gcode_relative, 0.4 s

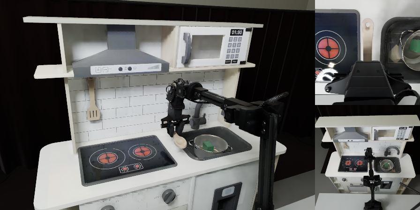R 355 12 70, 8 -1 -100, -4 -100 1, 16. Camera -199 339 419, 84 -40 -37, -41 -91 4

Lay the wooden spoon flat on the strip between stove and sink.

G91 G1 X-4.9 Y-2.6 Z-45.4 A0.0 B1.5 C0.3 S0.0
